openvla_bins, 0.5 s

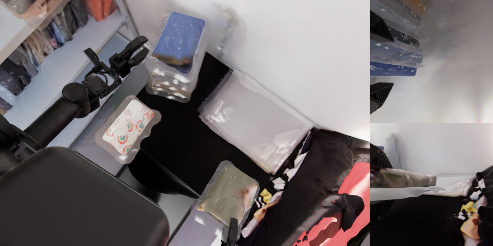R 181 381 853, 26 -86 44, -18 40 90, 42. L -152 -309 861, 68 -69 25, 8 -26 -96, 67. Camera 1044, 0 -18 -98

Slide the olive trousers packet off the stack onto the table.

130 155 163 122 128 132 139 128 129 129 133 131 127 186
